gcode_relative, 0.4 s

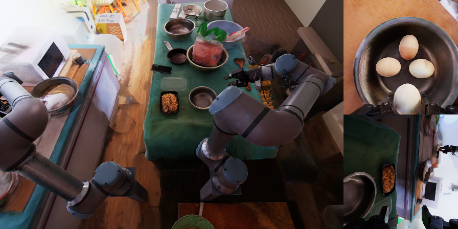R 468 -326 692, 21 84 -49, 0 50 86, 56. L 325 932 560, 0 0 -100, 71 -71 0, 43. Camera -194 -15 1405, 53 1 -85, -1 -100 -2

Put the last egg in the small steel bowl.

T1 G91 G1 X0.0 Y0.0 Z0.0 A0.0 B0.0 C0.0 S56.1
T2 G91 G1 X0.1 Y0.4 Z-22.5 A0.0 B0.0 C0.0 S24.8
